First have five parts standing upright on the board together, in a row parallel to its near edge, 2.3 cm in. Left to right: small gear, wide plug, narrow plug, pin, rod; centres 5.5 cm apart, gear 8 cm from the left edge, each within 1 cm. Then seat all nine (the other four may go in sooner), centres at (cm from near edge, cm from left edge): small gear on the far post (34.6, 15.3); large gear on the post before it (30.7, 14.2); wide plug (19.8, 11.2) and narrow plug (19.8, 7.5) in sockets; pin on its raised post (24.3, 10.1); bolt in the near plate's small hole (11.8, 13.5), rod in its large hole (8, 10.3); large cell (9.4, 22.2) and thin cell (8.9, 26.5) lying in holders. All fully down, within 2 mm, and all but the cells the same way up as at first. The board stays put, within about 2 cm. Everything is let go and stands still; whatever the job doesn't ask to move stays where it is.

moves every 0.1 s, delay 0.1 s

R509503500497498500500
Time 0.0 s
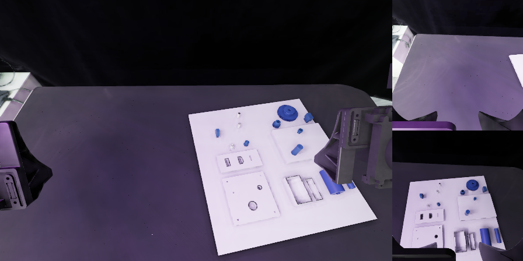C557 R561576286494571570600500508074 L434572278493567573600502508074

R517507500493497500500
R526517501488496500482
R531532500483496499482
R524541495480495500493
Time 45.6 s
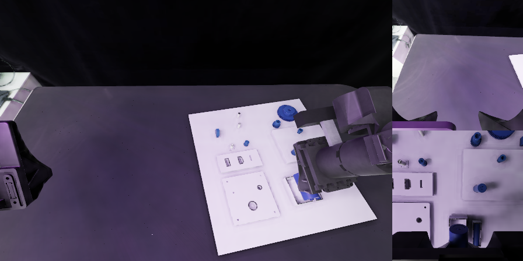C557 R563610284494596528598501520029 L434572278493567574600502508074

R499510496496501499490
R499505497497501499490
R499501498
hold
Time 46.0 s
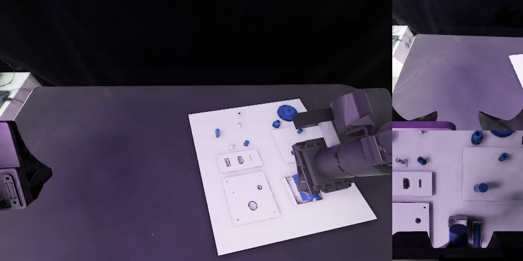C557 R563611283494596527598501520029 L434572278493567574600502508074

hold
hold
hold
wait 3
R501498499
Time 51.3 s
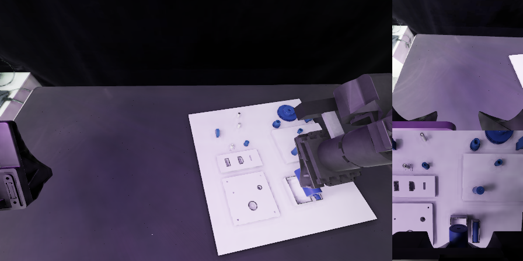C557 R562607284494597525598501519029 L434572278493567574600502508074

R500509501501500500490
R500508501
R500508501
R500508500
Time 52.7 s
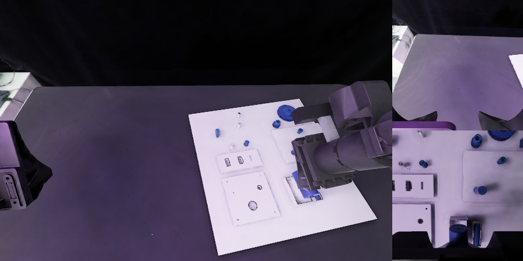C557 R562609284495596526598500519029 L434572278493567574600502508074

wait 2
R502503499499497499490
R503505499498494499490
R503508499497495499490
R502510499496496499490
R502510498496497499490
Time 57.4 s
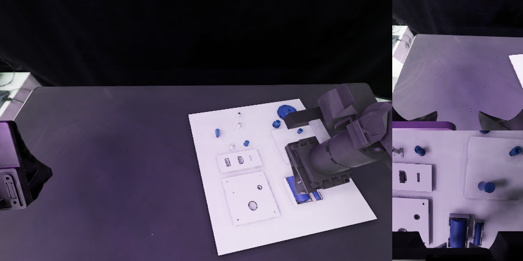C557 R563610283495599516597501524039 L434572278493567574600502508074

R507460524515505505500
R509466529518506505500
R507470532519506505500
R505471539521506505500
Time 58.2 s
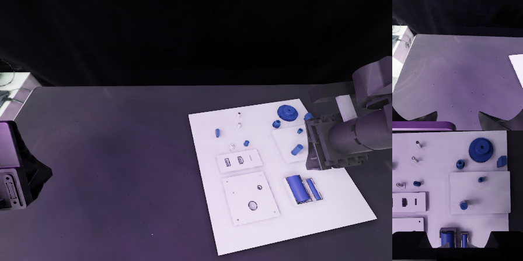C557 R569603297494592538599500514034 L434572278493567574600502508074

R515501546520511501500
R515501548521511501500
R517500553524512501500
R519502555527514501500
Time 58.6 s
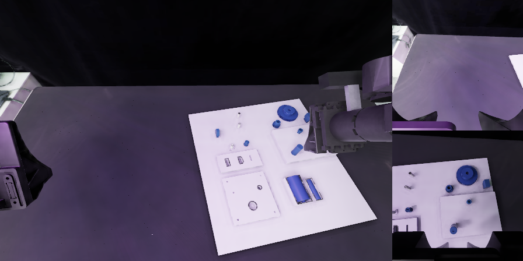C557 R571604308496584554600500507032 L434572278493567574600502508074

R520502554527514500500
R517499545522512500500
R515500539520510500500
R514501533518509500500
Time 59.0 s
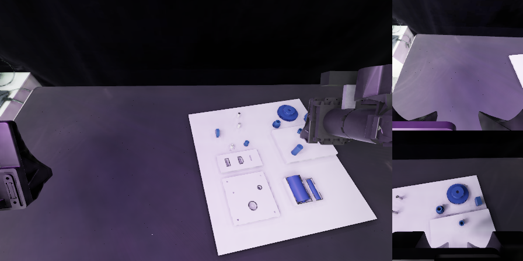C557 R574608319501574567600499498032 L434572278493567574600502508074

R513504527515508500500
R512503521511507500500
R510502516509506501500
R509501512508505501500
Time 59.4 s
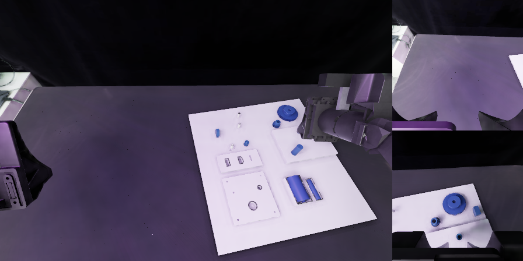C557 R575611324504569573600499495032 L434572278493567574600502508074

R509504509507505501500
R508504507505505501500
R505502506504504501500
R501498507504503501500
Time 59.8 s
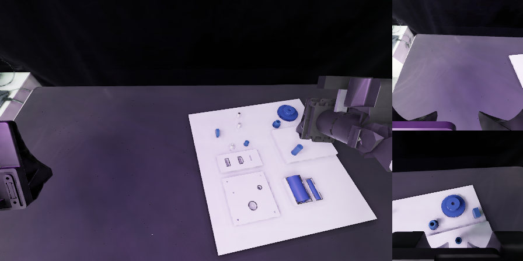C557 R576613325504567574600499495032 L434572278493567574600502508074

R498497507505502501500
R498497507505502501500
R499497506504502501500
R500498505504502501500
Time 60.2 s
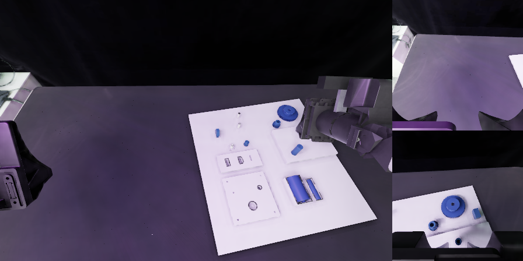C557 R576613325504567574600499495032 L434572278493567574600502508074

R500498505504502501500
R500498505504502501500
R500497505504502501500
R500497505504502501500
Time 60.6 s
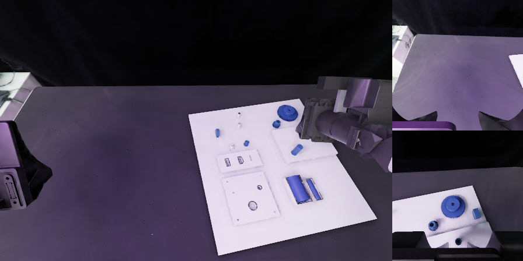C557 R576613325505567574600499494032 L434572278493567574600502508074

R500497505503502501500
R500497505503502501500
R500497505503502501500
R500497505503502501500
R500497505503502501500
R500497505503502501500
R500498505503502501500
R500499503
hold
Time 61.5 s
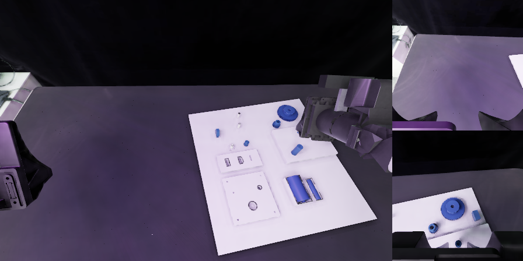C557 R576612326505565576600500493032 L434572278493567574600502508074

hold
hold
hold
hold
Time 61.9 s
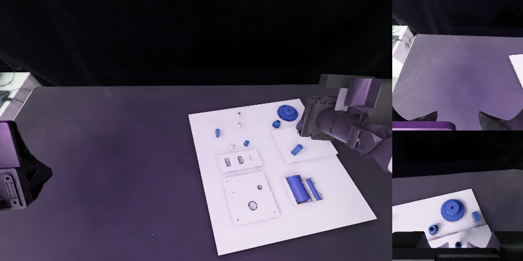C557 R576612327505564576600501493032 L434572278493567574600502508074

hold
hold
R505503500500501500500
R510505500500502500500
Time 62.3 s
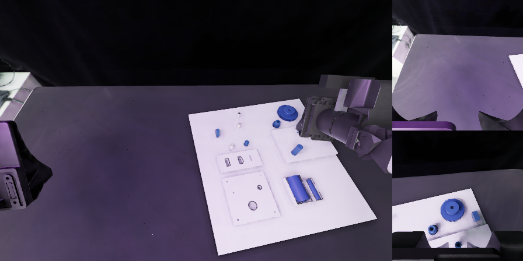C557 R576612326506564576600501492032 L434572278493567574600502508074

R510506501
R508507501
R508506502
R508505502
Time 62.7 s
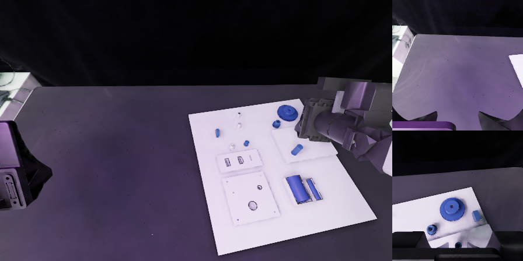C557 R576615327505565576600501492032 L434572278493567574600502508074

R508505501
R508505500
R505504500
R502502501500500500500
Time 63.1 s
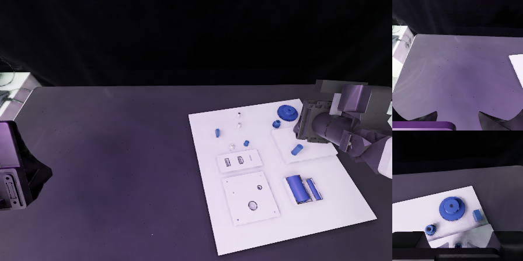C557 R576617327505565576600501492032 L434572278493567574600502508074

R499500502
R498498502
R499497502
R500497502
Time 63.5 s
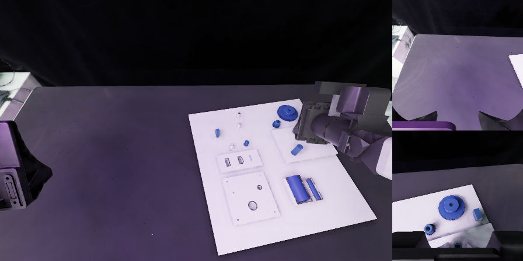C557 R576617327506565576600501492032 L434572278493567574600502508074

R500497502
R500497502
R500497502
R500497502
R500497502
R500497502
R501497501
R501497501
R500497502
R500497501
R500497502
R501497502500499500468
R501497502500499500468
R500497502501499500482
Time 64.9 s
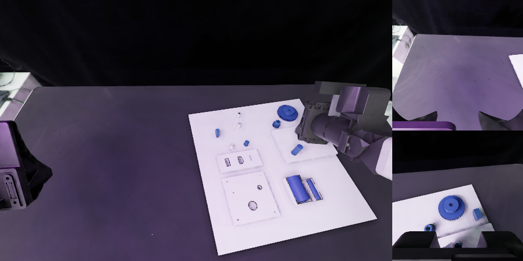C557 R576617327506565576600501492009 L434572278493567574600502508074

R500497501501499500492
R500497501500499500492
R500497501500499500492
R501497502
R500497501
R500497502
R501497501
R501497501
R500497502
R500497501
R501497502
R501497501
R501497501
R500497502
R500497502
R501497502
R501475504504499499492
R501453506506499499492
R501449505506499499492
R501445505506499499492
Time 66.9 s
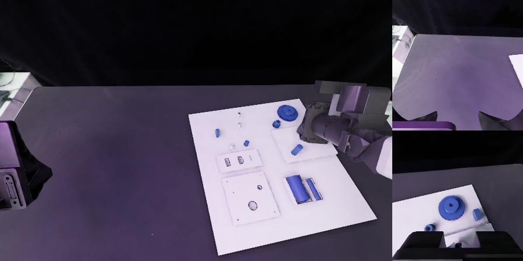C557 R576615327506565575600501492009 L434572278493567574600502508074

R497443502506496499492
R493443498505494499492
R485453482501491499492
R477463469499490499492
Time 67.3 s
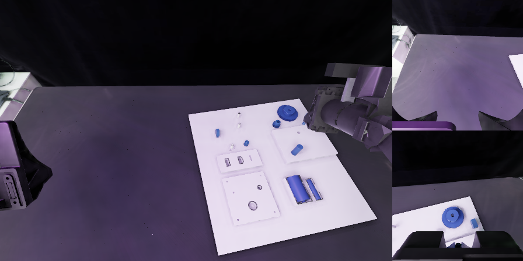C557 R576603328506561579600500492009 L434572278493567574600502508074

R474472464497489500492
R470481459496488500492
R469491455495487500492
R468496452494487500492
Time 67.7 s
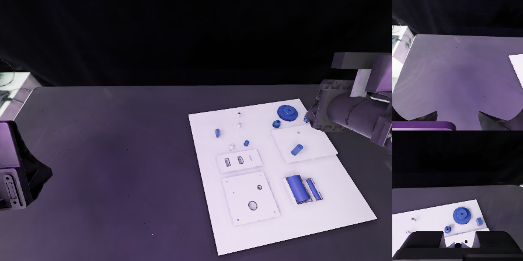C557 R568594320500560580600500500009 L434572278493567574600502508074

R467497452495486500492
R467496454496486500492
R468497455497487500492
R467499456499488500492
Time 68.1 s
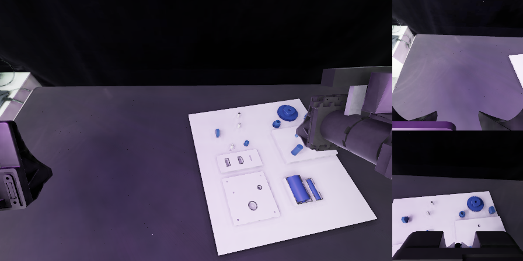C557 R558593309491562578599500511009 L434572278493567574600502508074

R466501456500489500492
R473501463501492500492
R476504468501492500492
R478509470501493500492
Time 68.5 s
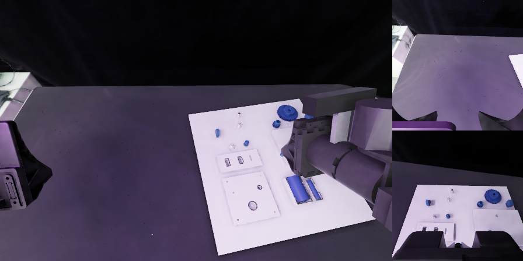C557 R547595297482562576597500523009 L434572278493567574600502508074

R478512470501494500492
R483516478500495500492
R491516488501498501492
R497514495501500501492
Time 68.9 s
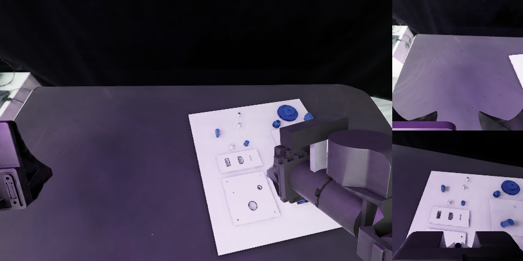C557 R540602289477565572595500530009 L434572278493567574600502508074

R498514497501500500492
R498513498500500500492
R498513497
R499512497499500500492
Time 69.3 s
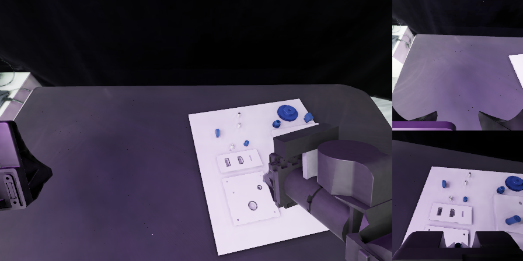C557 R540607288477566572595500530009 L434572278493567574600502508074

R500511497
R500510499
R500510498
R500511498
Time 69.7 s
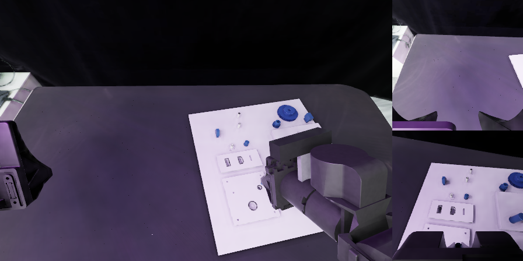C557 R540610288477567571595500530009 L434572278493567574600502508074

R501508498
R501504499
hold
hold
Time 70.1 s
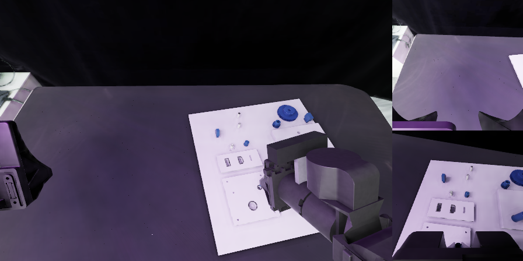C557 R539611288477567571595500530009 L434572278493567574600502508074

R501501499
R501501498
R501502498
R501502498
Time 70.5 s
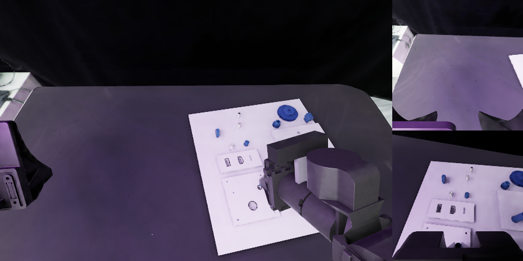C557 R539612287477566571595500530009 L434572278493567574600502508074

hold
hold
hold
hold
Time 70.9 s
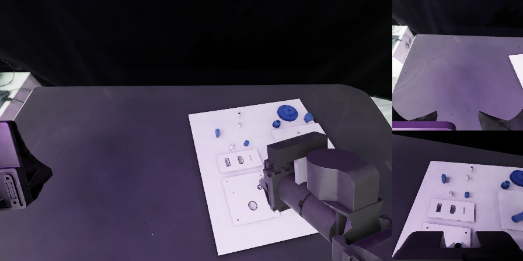C557 R539612288477566571595500530009 L434572278493567574600502508074

R502503499500498498492
R503505499500497496492
R502507499499497496492
R502509499498497496492
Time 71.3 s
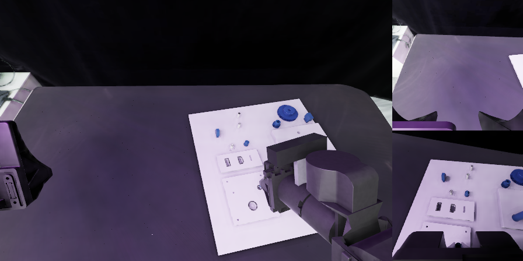C557 R540613287477567571595500531009 L434572278493567574600502508074

R502511499497498497492
R502511498497498497492
R501508499498498497492
R501505500499498498492
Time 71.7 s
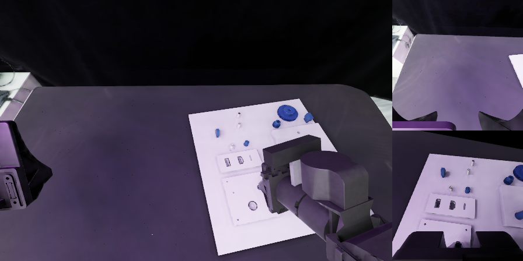C557 R540615287478569569595499531009 L434572278493567574600502508074

R501506500499498498492
R501506500499498498492
R502508499498498497492
R502508498498498497492
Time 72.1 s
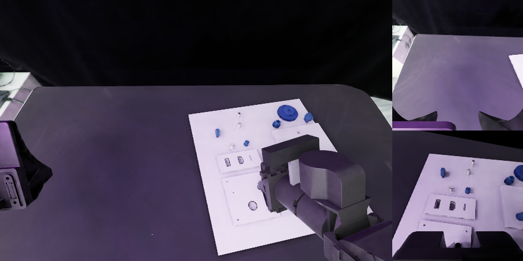C557 R540616287478569569595499531009 L434572278493567574600502508074

R502508498497498497492
R502509498497498497492
R502507497497499497492
R502505497498499498492
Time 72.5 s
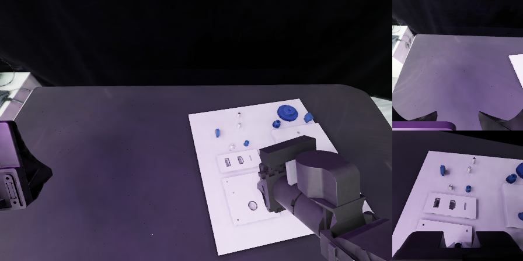C557 R540618287478570568595499531009 L434572278493567574600502508074

R503504497498499498492
R503504498498499498492
R503504497498499498492
R502504497498498498492
R502504497498498498492
R502504497498498498492
R501504497498498498492
R501504497498498498492
R501504497498498498492
R502504497498499498492
R502504497
R501501498499499498492
R501497499500499499492
R502497499500499499517
R502498499500499499517
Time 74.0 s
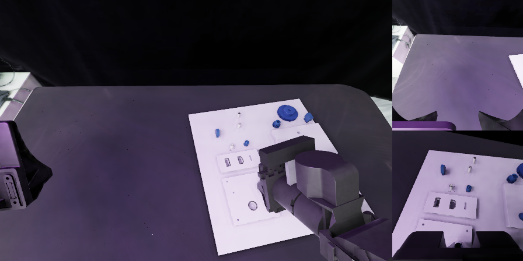C557 R540618287478570568595499532010 L434572278493567574600502508074

R501498499500499499516
R501498499
R501498499
R501498499
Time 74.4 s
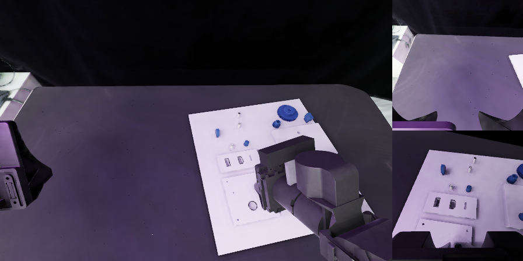C557 R540618287478570568595498532025 L434572278493567574600502508074

R500498498
R500498498
R500484500501499500500
R500470502503500500500
R501462502502500501500
R502455506503500503500
R514463516503504503500
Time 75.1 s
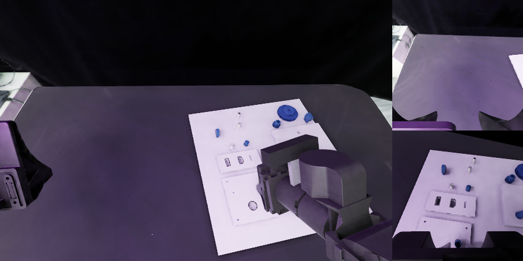C557 R540612287478570568595498532025 L434572278493567574600502508074

R527475521500508503500
R532482524500510502511
R528482525502509503511
R522482525504507503506
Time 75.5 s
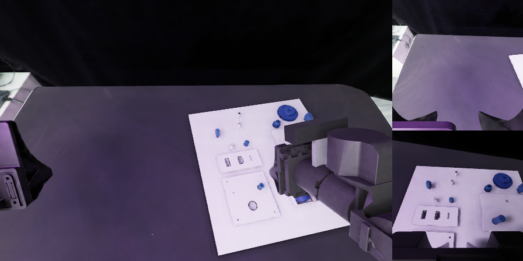C557 R550606294486568572598499521038 L434572278493567574600502508074

R522479527506507503500
R526479531507509503500
R531478534508510502500
R535477537509512502500
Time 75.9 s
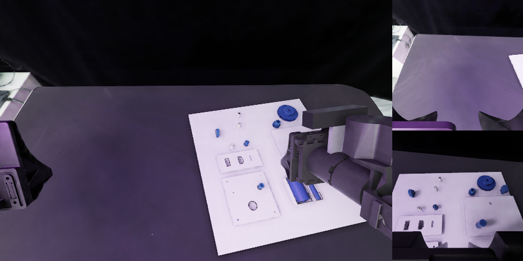C557 R558605300493567574599499511036 L434572278493567574600502508074

R526478531509509501500
R523480531509509502500
R521483530509508502500
R522485529509509502500
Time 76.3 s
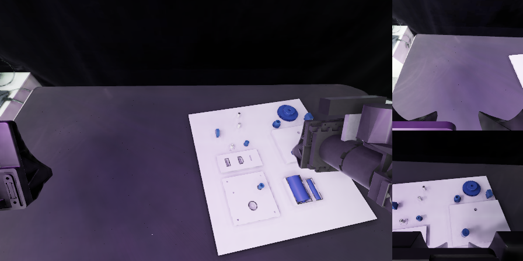C557 R565605305498565576600499504036 L434572278493567574600502508074

R516491522507507502500
R509493515506505502500
R505496512505503501500
R505498509504503501500
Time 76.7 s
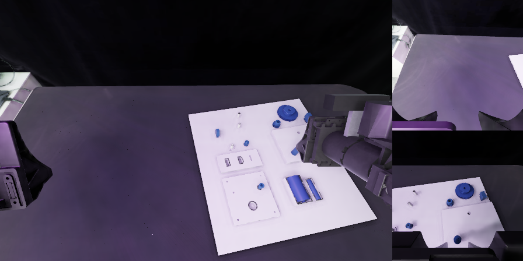C557 R568606308500564577600499500036 L434572278493567574600502508074

R505501506503503501500
R505504504502503501500
R505504503502503501500
R505503502501503501500
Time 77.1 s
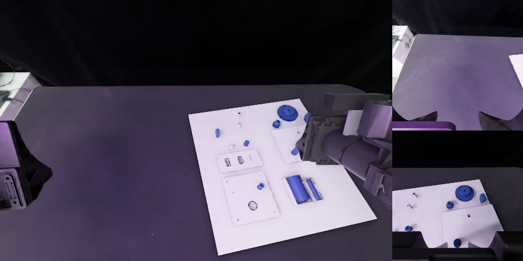C557 R568606309500563578600499500036 L434572278493567574600502508074

R502501503501502501500
R499499503
R496499503502501501500
R497499503
R498499503
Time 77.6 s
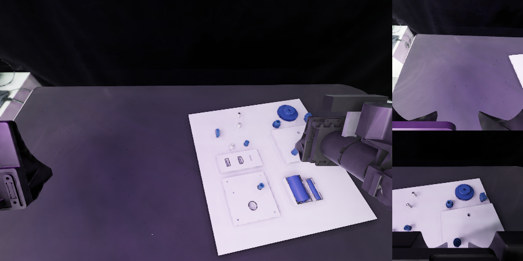C557 R568607309501563578600499500036 L434572278493567574600502508074

R498499503
R498499503
R498499503
R498500503
R498500503
R499500502
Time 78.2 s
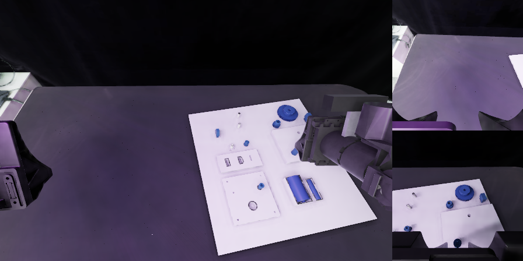C557 R568606309501562578600499500036 L434572278493567574600502508074

hold
hold
hold
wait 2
R500504501500499500500
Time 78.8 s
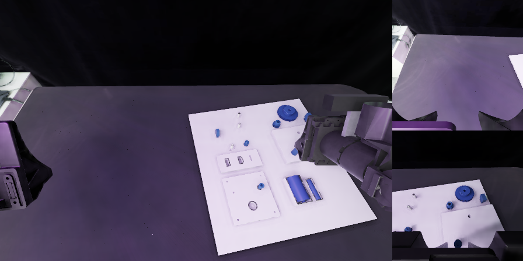C557 R568606309501562579600500499036 L434572278493567574600502508074

R500506502500498498500
R500509502
R501509502
R501508502
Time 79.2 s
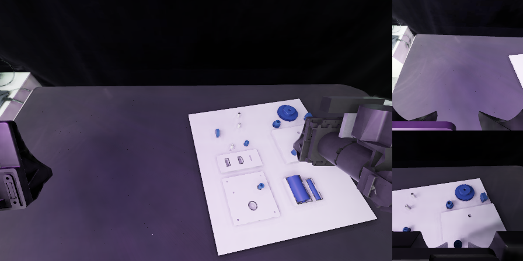C557 R568609310501562578600500499036 L434572278493567574600502508074

R501507503
R501506504
R501506504
R501506503
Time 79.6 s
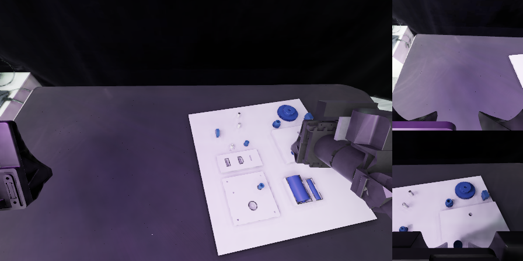C557 R568612310501562578600500499036 L434572278493567574600502508074

R501507502
R501507502
R501508502
R500504502501499499500
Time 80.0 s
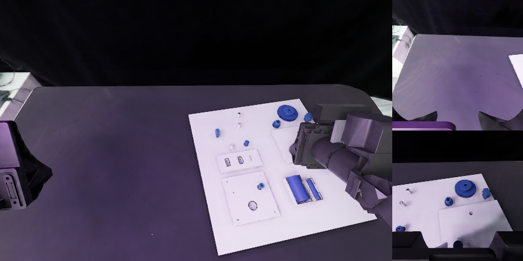C557 R568615310501562578600500499036 L434572278493567574600502508074

R499501502501500500500
R500498502
R500498502
R500498501
